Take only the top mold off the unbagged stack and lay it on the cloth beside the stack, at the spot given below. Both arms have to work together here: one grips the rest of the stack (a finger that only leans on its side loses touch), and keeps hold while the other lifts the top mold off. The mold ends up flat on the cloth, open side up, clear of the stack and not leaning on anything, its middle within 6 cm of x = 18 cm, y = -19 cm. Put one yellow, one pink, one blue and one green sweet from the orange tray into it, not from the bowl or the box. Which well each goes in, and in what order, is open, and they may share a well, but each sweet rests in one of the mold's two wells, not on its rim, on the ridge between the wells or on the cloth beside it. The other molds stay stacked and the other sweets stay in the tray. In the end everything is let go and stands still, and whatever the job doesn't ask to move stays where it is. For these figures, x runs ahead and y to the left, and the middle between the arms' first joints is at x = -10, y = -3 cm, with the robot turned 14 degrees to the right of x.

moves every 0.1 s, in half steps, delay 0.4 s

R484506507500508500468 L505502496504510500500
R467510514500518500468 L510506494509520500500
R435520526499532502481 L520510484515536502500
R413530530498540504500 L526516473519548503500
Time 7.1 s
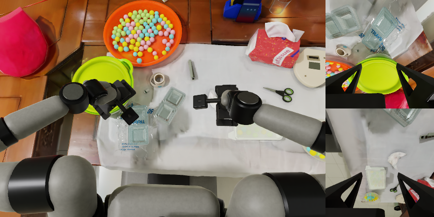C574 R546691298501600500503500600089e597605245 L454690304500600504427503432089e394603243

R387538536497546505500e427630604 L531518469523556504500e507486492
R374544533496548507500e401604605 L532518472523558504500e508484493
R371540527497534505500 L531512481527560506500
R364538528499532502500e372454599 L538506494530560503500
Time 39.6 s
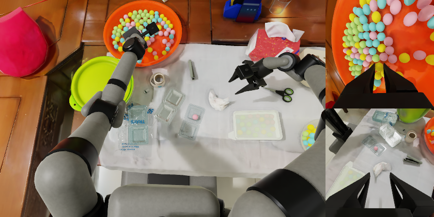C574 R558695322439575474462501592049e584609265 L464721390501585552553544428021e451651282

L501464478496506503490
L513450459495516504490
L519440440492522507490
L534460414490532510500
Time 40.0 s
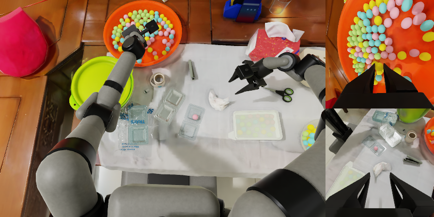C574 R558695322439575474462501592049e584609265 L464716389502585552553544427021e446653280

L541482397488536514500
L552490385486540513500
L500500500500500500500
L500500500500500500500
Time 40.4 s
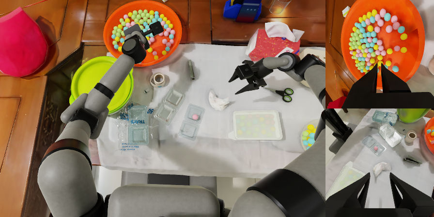C574 R558695322439575474462501592049e584609265 L471705376506588547537542417009e434652276

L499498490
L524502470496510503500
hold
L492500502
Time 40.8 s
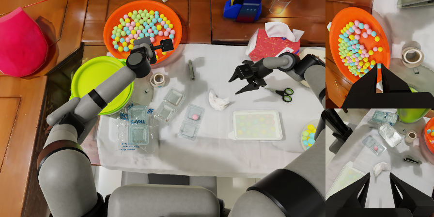C574 R558695322439575474462501592049e584609265 L474705368507590543527540413009e427650273

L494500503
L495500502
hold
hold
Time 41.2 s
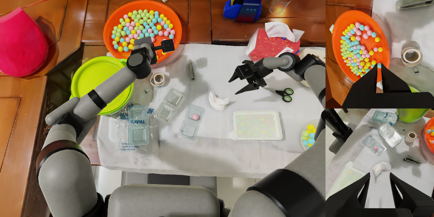C574 R558695322439575474462501592049e584609265 L479704363510590542521539410009e427650273

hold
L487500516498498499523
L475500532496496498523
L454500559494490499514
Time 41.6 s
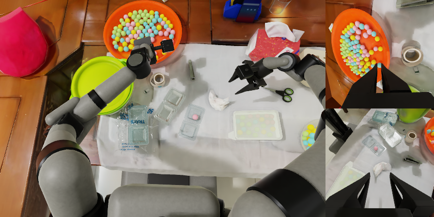C574 R558695322439575474462501592049e584609265 L479705363509590542522539410009e427650273

L448498577492488498500
L462514573495492497500
L476532560499496497500
L497544539
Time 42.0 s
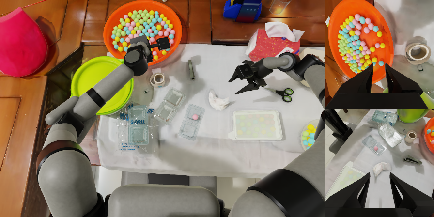C574 R558695322439575474462501592049e584609265 L473707367507592539525536410031e428649274

L501544528
L508530523
L508522518
L509510512
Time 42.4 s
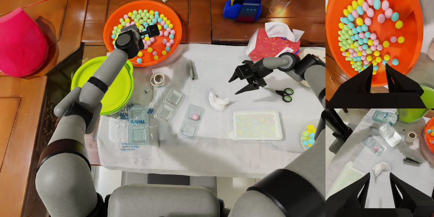C574 R558695322439575474462501592049e584609265 L464711380506593535531532411032e436647280

L507498508
L503492506
L502492508
L501494507
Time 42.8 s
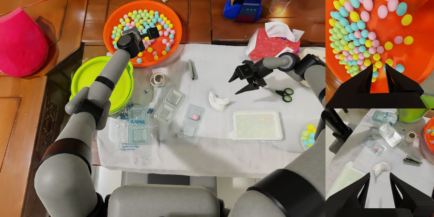C574 R558695322439575474462501592049e584609265 L464720382506594534532531410032e442647282

L501494507
L502494505
L503496504
hold
